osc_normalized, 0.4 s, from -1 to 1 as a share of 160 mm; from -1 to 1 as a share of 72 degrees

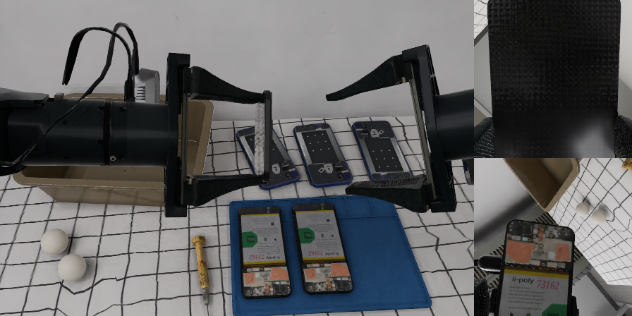R 296 -89 279, 31 82 -48, -63 -20 -75, 85. L 292 10 292, 15 -97 -21, 71 -5 70, 69. Camera 17 20 554, 69 1 -72, -1 -100 -2

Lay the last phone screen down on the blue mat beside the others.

[-0.103, 0.328, 0.118, 0.111, 0.037, -0.015, -0.72, 0.000, 0.000, 0.000, 0.000, 0.000, 0.000, 0.43]
